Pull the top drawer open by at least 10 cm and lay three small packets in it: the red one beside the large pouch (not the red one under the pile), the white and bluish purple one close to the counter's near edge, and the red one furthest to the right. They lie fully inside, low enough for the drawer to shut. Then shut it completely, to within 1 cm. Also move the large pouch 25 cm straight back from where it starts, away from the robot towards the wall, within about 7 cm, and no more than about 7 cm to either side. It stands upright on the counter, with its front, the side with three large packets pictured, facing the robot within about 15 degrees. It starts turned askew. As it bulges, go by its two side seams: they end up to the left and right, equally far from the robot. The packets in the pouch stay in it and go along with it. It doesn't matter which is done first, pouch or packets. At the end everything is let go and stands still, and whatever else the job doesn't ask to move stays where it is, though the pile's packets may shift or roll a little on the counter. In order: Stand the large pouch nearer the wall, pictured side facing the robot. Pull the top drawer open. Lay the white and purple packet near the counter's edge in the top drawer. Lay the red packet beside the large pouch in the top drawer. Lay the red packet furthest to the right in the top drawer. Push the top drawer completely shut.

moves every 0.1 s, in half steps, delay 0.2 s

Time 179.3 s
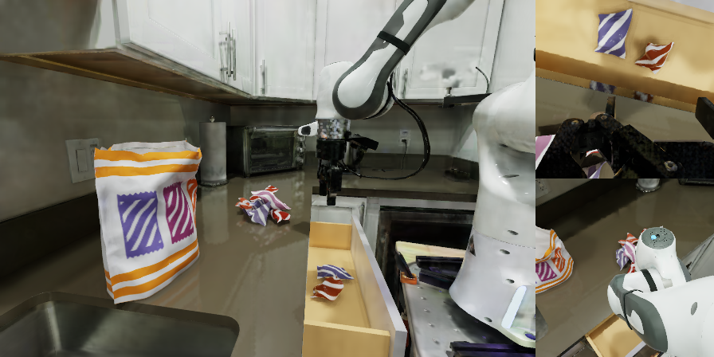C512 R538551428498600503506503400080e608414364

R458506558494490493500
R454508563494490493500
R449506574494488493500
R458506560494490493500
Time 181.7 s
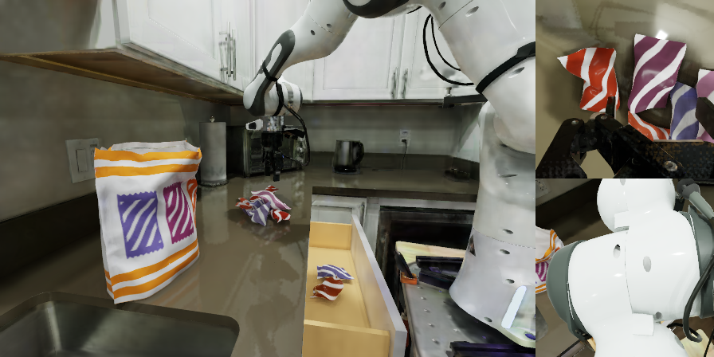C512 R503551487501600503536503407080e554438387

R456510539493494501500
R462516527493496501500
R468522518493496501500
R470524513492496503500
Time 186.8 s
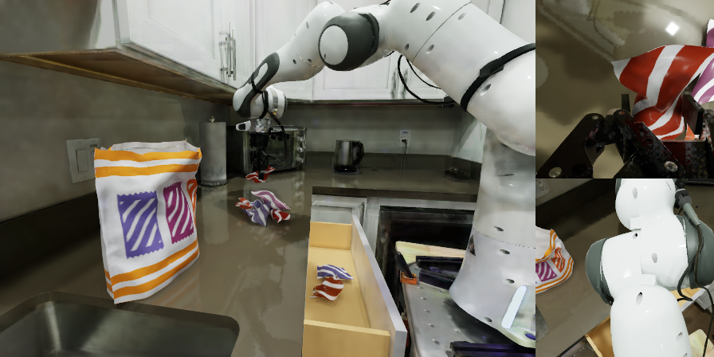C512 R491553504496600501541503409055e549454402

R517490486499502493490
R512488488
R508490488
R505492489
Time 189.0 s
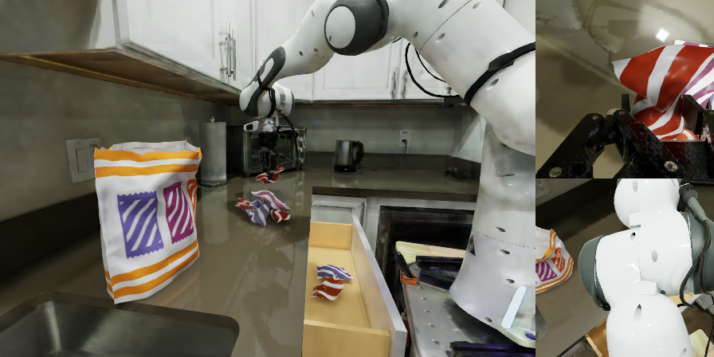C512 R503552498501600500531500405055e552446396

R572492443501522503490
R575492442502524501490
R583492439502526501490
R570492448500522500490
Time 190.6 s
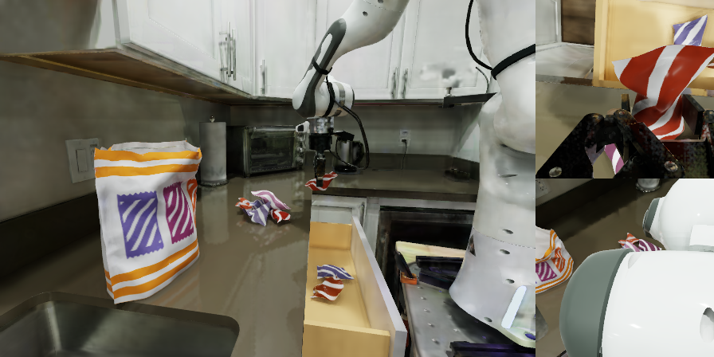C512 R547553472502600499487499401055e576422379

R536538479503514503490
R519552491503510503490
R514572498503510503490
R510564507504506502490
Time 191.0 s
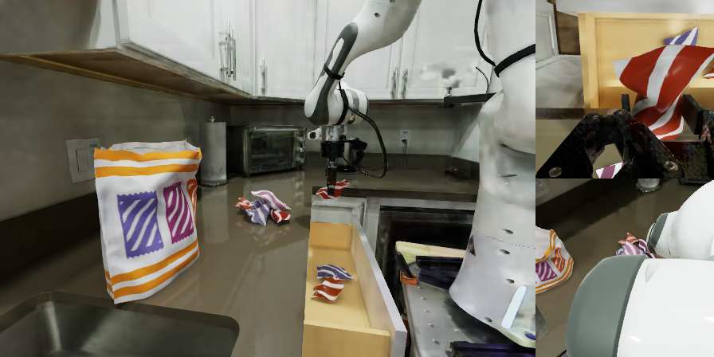C512 R554559466501600499480499402055e578421379

R510576516
R506584520
R503596523
R505582524
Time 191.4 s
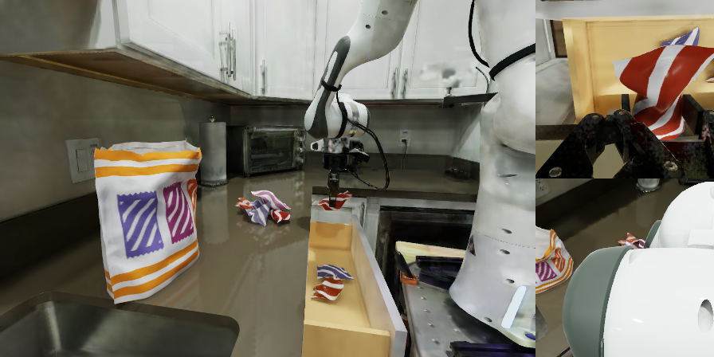C512 R555569464500600500477500403055e572424382

R503586528
R499588530
R496596533
R498582534
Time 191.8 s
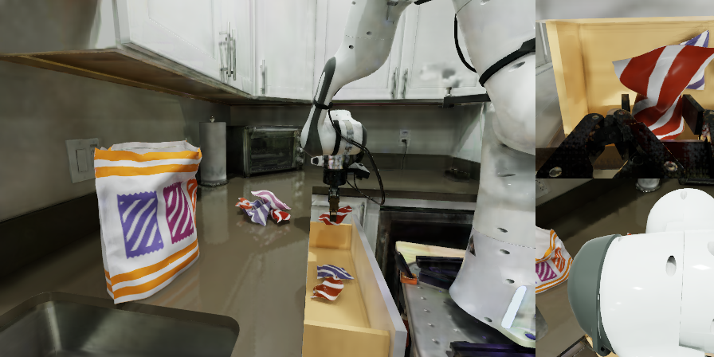C512 R556582463501600500477500403055e566430388

R498588534
R496594533
R494598532
R495588531
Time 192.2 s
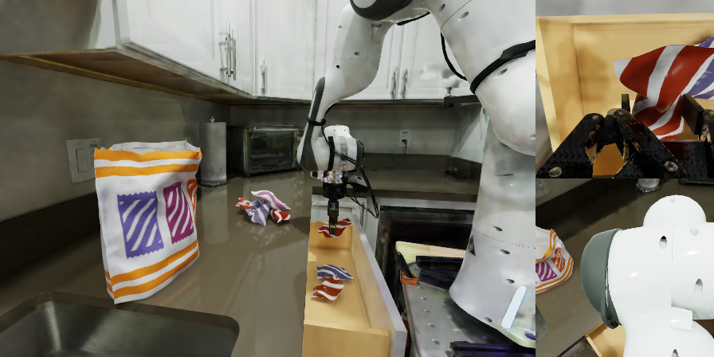C512 R556593463502600500478500403055e561437395

R498582530
R495570531
R494562528
R494554528
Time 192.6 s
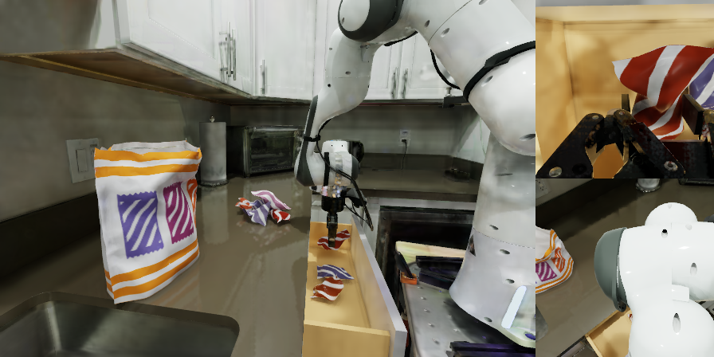C512 R556604464502600500478500402055e559444401

R495546526
R495542526
R496538524
R496536524
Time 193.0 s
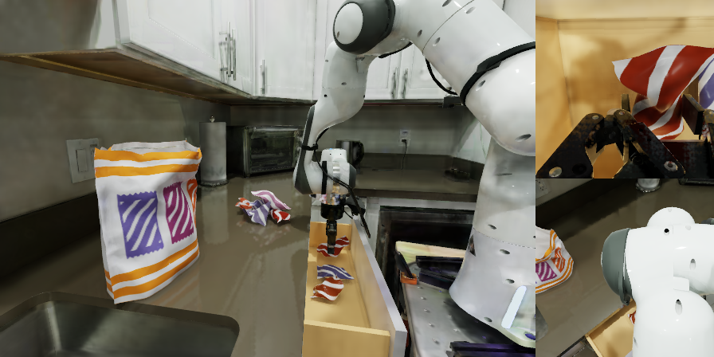C512 R556609464502600500478500402055e558449405

R495534522
R495534522
R495528522
R496522523
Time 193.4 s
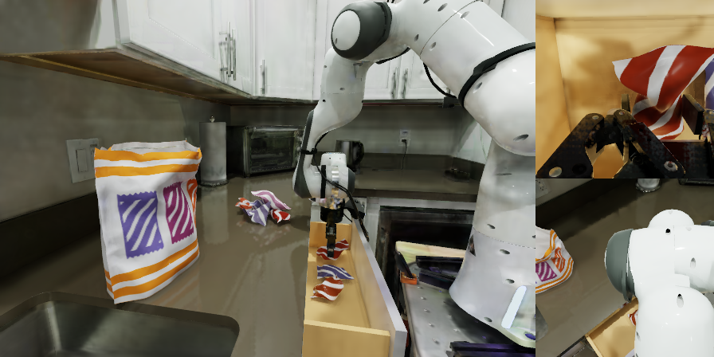C512 R556612464502600500478500402055e557451407

R497518521
R497516521
R499514517
R499510513
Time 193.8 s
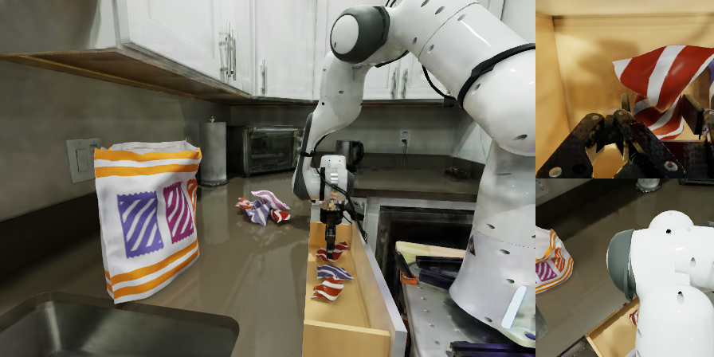C512 R556614465501600500478501403055e557453408

R499506506
hold
R496500498
R497498497
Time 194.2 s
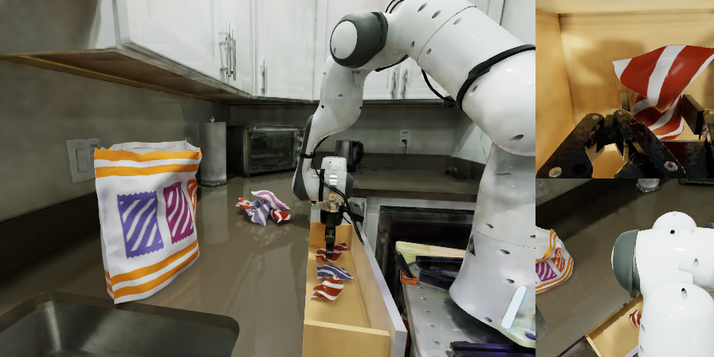C512 R556615467500600500477501403055e558454410

R499496497
R501496498
R501496498
R501496498
R501496498
R501496498
R501496498
R501496498498500499519
R501496498498500499519
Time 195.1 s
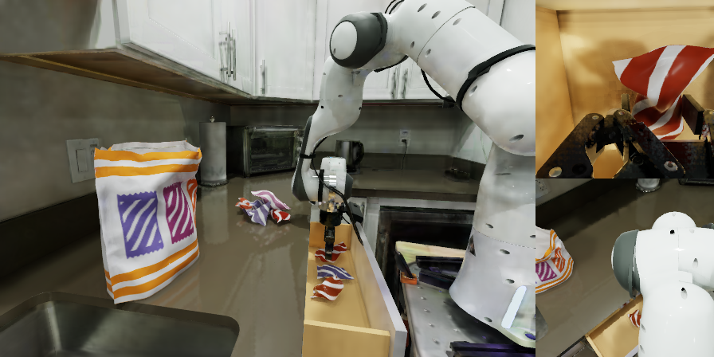C512 R555615467500600500477500403055e558454410

R501496498498500499519
R502496496498500499513
R502462496498502499505
R502426495
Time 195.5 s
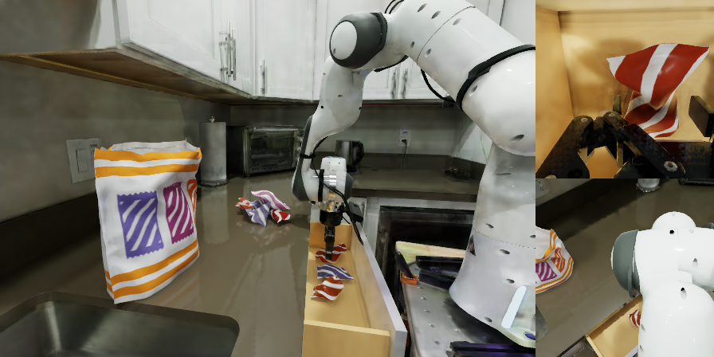C512 R555615468500600501477501403074e558453409

R507382490495500502460
R511350481492500503460
R521334468482498505460
R532328459475498506460
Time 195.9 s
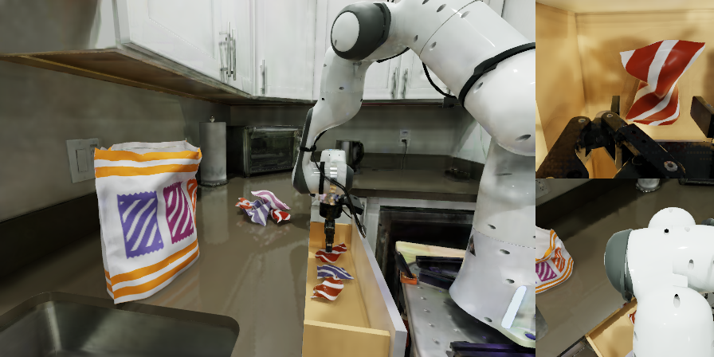C512 R556604470501600501478501402063e559446404

R562352445469498510460
R592376438468498512466
R608422437473500512474
R610458442479498512483
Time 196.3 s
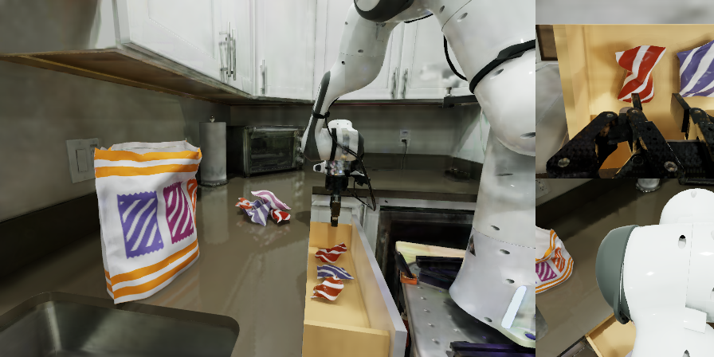C512 R562582466497599489479488403026e569432395

R603482448484496510493
R575494459488496508500
R571506464488494508500
R570514466486494511500
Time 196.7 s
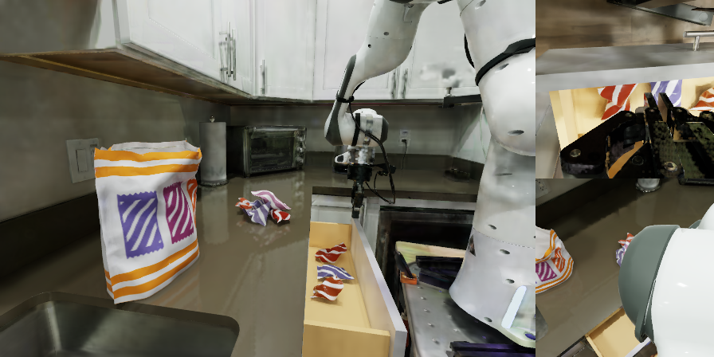C512 R577577459491598480478478405010e578427392

R563516472489494510500
R548542482490496513500
R526570492491498516500
R510574498492498512500
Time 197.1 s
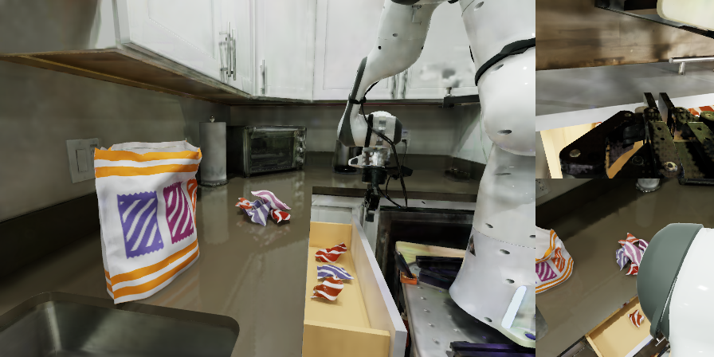C512 R586578455487596475481473406010e581427395

R498582504491496509500
R490582513491496509500
R475564522494496508500
R467544525495498506500
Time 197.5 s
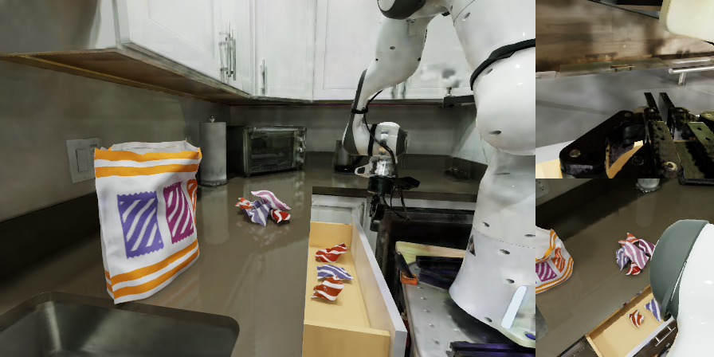C512 R587588453482594471483468407010e580432401

R460526526
R456514524
R440510526501500513500
R421508528501502522500
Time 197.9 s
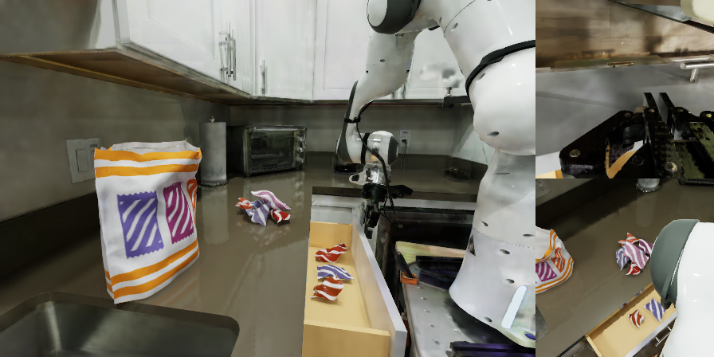C512 R582592454482593469486467407010e578436405

R397508533502502534500
R382506537503500541500
R390506536503498541500
R390504536503498541500
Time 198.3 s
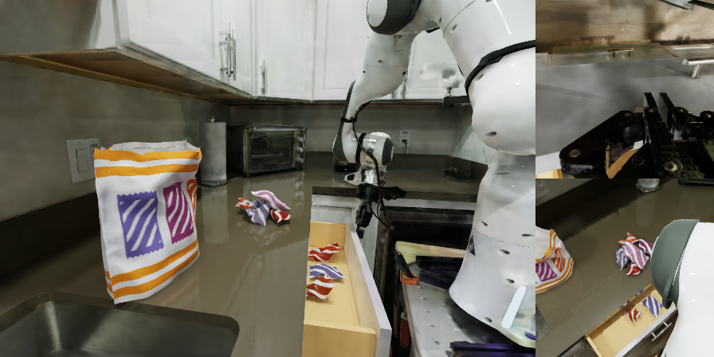C512 R573592456472592471488467406010e578437406

R390504536503498541500
R399504534504498539500
R406504534503498537500
R415502532501498531500
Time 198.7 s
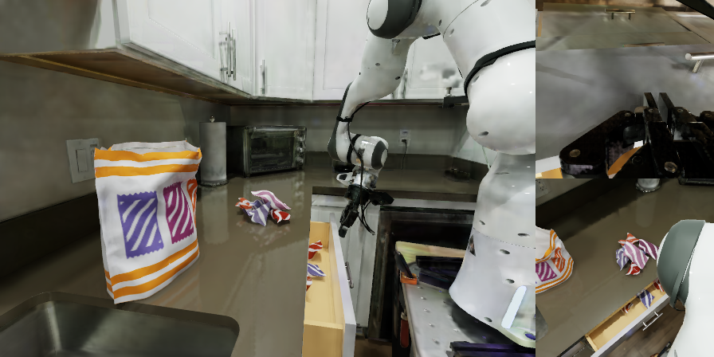C512 R559592459457586473494467406010e579439409

R425504530501498527500
R446504526502500521500
R452504524502500514500
R459504523501500512500
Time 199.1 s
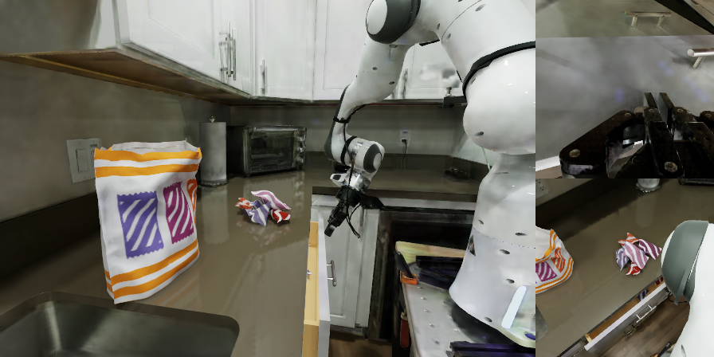C512 R549592461448581473499468405010e580441411

R461504522500500509500
R462506520501500507500
R465506519499502506500
R464506521499502506500
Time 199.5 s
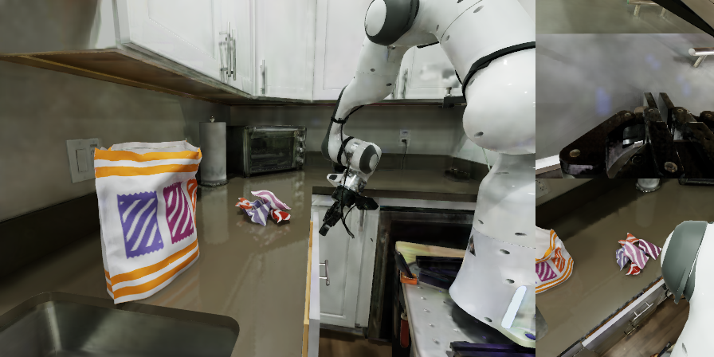C512 R546592462447580473500468405010e579442412

R462506520499502506500
R462506520499502506500
R465506519
R469506519
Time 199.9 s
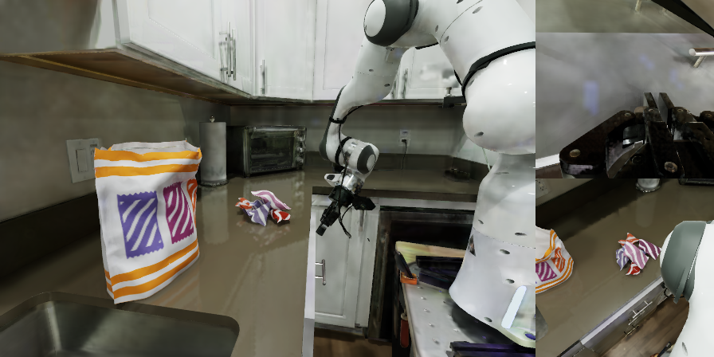C512 R544592462446580473501469405010e579442412

R475506517
R479506517
R480506515
R480506515
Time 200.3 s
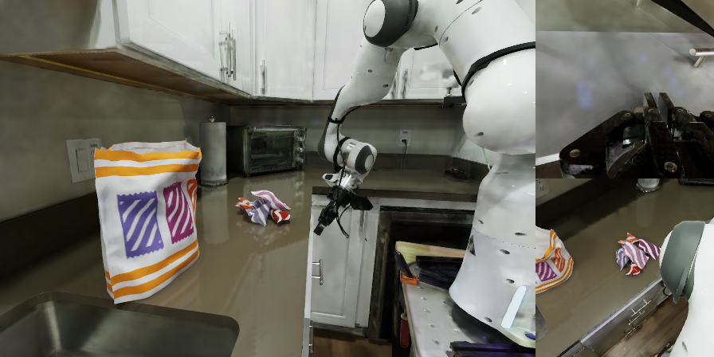C512 R542592463446580473501469405010e579442412

R483506514
R486506511
R492504507
hold
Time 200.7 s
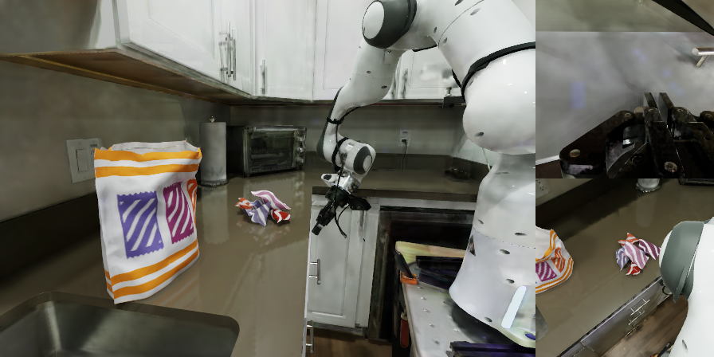C512 R540593464445579474501469405010e578443413

R505500498
R508500497
R508498497
R509500495
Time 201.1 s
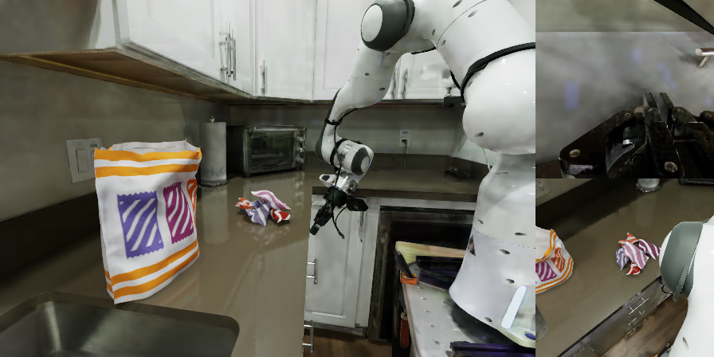C512 R539593465444578474500468405010e578444414

R507500494
R507500494
R505500494
R505500494
R505500494
R527486488
R550472485
R567438482501498498540
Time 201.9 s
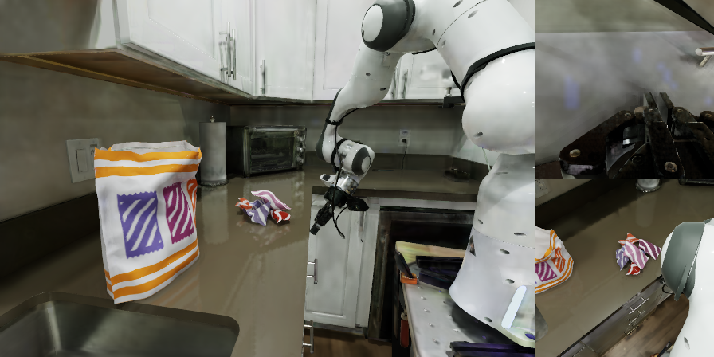C512 R540593465444578474500468405010e579444414

R574406481501498498540
R564376479502498501540
R554358478502498501540
R544358476501500498540
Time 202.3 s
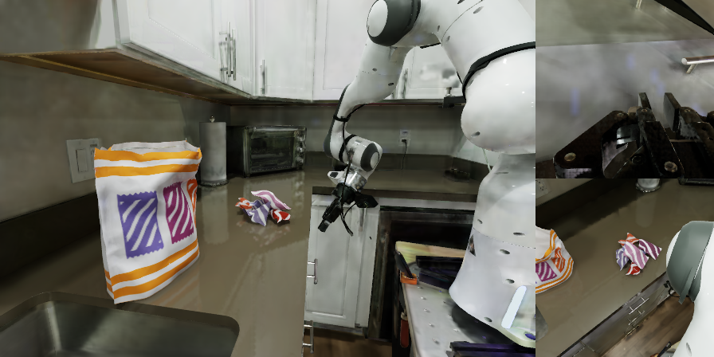C512 R549586465444578473500467405030e583439410

R538364473501500498540
R527402475501500498540
R517440477501500498532
R509472480499498497524
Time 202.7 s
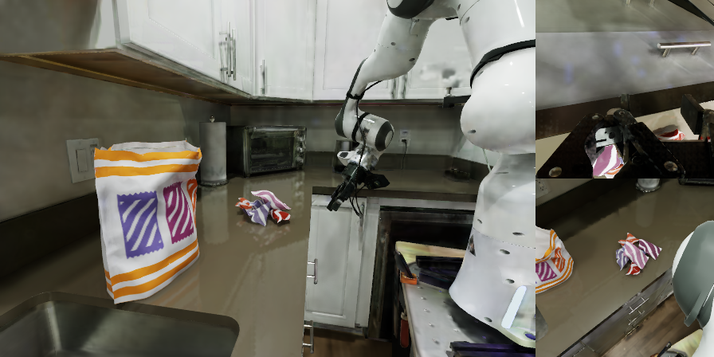C512 R555568464443578474500468405064e588429401

R506490483499498497515
R506496487499498497507
R504494491
R503492493
